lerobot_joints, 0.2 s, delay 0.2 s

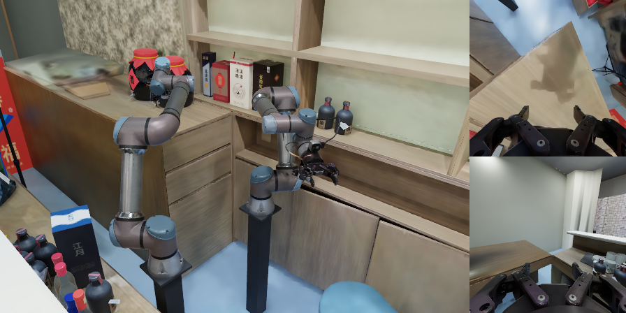R joints 233 -114 112 14 87 0, -454 -142 415, -80 56 -21, 57 82 0, 86. L joints 40 -63 48 -103 -80 -15, 640 -179 453, 43 -24 -87, 53 85 2, 88. Camera -1034 904 1119, 63 -62 -46, -70 -71 0
{"right_j1.pos": 232.7, "right_j2.pos": -114.0, "right_j3.pos": 111.7, "right_j4.pos": 13.9, "right_j5.pos": 87.2, "right_j6.pos": -0.1, "right_grip.pos": 98, "left_j1.pos": 40.1, "left_j2.pos": -62.8, "left_j3.pos": 48.3, "left_j4.pos": -102.7, "left_j5.pos": -80.2, "left_j6.pos": -14.9, "left_grip.pos": 100}

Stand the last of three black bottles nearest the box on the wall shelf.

{"right_j1.pos": 220.2, "right_j2.pos": -106.3, "right_j3.pos": 113.8, "right_j4.pos": 4.2, "right_j5.pos": 98.2, "right_j6.pos": 2.1, "right_grip.pos": 97, "left_j1.pos": 40.1, "left_j2.pos": -62.8, "left_j3.pos": 48.3, "left_j4.pos": -102.7, "left_j5.pos": -80.2, "left_j6.pos": -14.9, "left_grip.pos": 100}
